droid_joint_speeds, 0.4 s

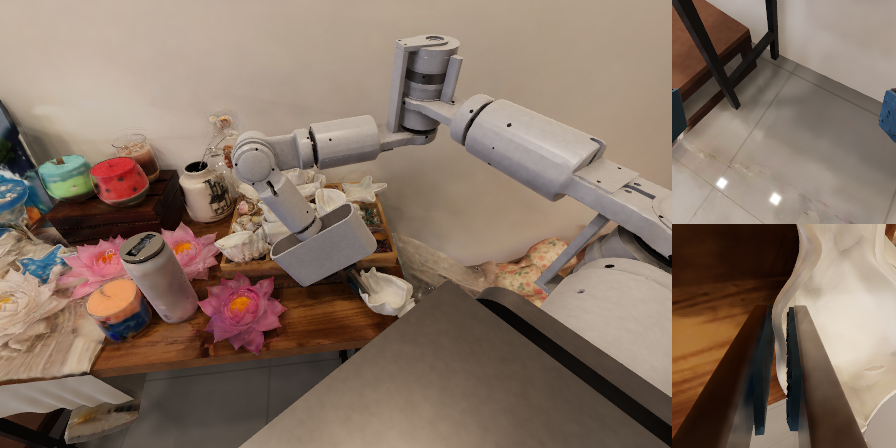R joints 4 85 -5 -73 108 116 102, 280 -283 31, -37 -37 -85, -42 -75 51, 5. L joints -80 -90 106 -99 20 44 -22, 515 406 -263, 74 0 -67, 0 -100 0, 94. Torso joints 255. Base. Head -38 42. Camera 44 -35 510, 59 -46 -67, -61 -79 0

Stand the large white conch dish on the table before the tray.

[-0.01, 0.00, 0.00, 0.01, -0.01, 0.00, 0.00, 0.80, 0.00, 0.00, 0.00, 0.00, 0.00, 0.00, 0.00, 0.00, 0.000, 0.000, 0.000, 0.000, 0.00, 0.00]
